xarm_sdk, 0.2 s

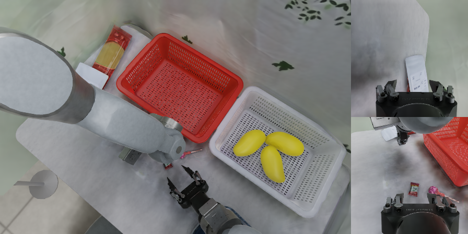R 396 46 54, 21 71 -67, 96 -29 0, 54. L 412 359 67, -6 84 -53, -9 53 85, 75. Camera 352 22 764, 26 17 -95, 57 -82 1
right.set_servo_cartesian([395.9, 46.1, 53.7, -179.7, -48.2, 73.0])
right.set_gripper_position(454)
left.set_servo_cartesian([412.4, 359.0, 67.3, 122.2, 2.4, -174.5])
left.set_gripper_position(623)

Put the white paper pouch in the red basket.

right.set_servo_cartesian([395.9, 46.1, 53.7, -179.8, -48.2, 73.1])
right.set_gripper_position(462)
left.set_servo_cartesian([414.0, 369.3, 66.0, 120.2, 3.0, -173.6])
left.set_gripper_position(625)
